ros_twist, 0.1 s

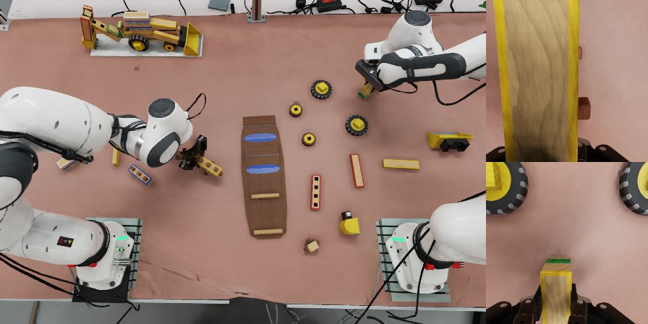R 592 -444 51, 1 -1 -100, 80 60 0, 32. L 285 213 53, -8 -12 -99, 86 -51 -1, 32. Camera -49 27 1057, 31 3 -95, 0 -100 -3

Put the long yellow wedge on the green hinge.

right_twist: {linear: {x: 0.000, y: 0.000, z: 0.000}, angular: {x: 0.00, y: 0.00, z: 0.00}}
right_gripper: {position: 0.000}
left_twist: {linear: {x: 0.001, y: 0.001, z: -0.020}, angular: {x: 0.00, y: 0.00, z: 0.00}}
left_gripper: {position: 0.000}
